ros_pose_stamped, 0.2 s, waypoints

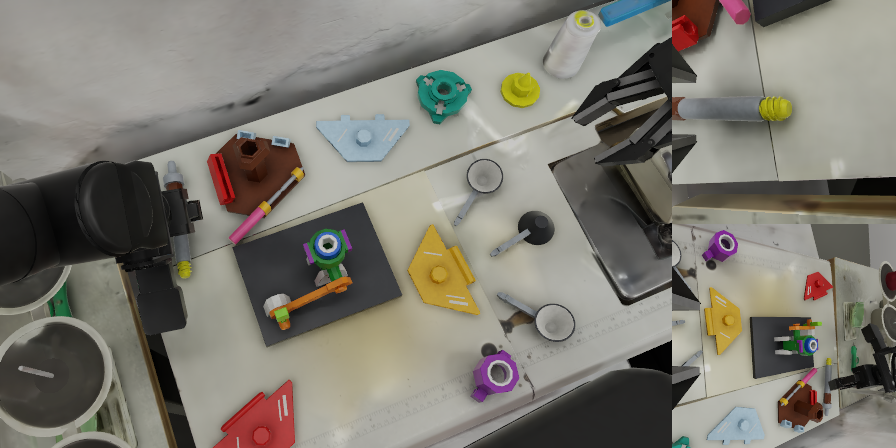R 318 -322 246, 6 70 -71, 100 -9 0, 43. L 499 135 50, 37 -8 -92, 20 98 0, 40. Camera 148 47 799, 32 -14 -94, -39 -92 0
right_pose: {position: {x: 0.3179, y: -0.3220, z: 0.2461}, orientation: {x: -0.683, y: -0.623, z: -0.281, w: 0.259}}
right_gripper: {position: 0.0430}
left_pose: {position: {x: 0.4990, y: 0.1348, z: 0.0497}, orientation: {x: 0.100, y: 0.976, z: -0.021, w: 0.193}}
left_gripper: {position: 0.0400}

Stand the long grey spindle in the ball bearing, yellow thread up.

right_pose: {position: {x: 0.3179, y: -0.3221, z: 0.2460}, orientation: {x: -0.683, y: -0.622, z: -0.281, w: 0.259}}
right_gripper: {position: 0.0441}
left_pose: {position: {x: 0.4999, y: 0.1348, z: 0.0422}, orientation: {x: 0.101, y: 0.976, z: -0.020, w: 0.193}}
left_gripper: {position: 0.0412}
